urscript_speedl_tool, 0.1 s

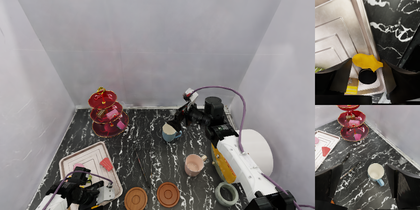R 80 546 475, -77 22 60, 61 1 79, 94. L -292 835 181, 36 93 8, 22 0 -97, 62. Camera 857, 0 71 70, 100 0 0

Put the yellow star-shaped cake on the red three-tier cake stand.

speedl(in_tool([0.000, 0.000, 0.000, 0.00, 0.00, 0.00]), a=5) # right
rq_move(1) # right
speedl(in_tool([0.023, 0.009, -0.104, 0.00, 0.00, 0.00]), a=5) # left
rq_move(198) # left
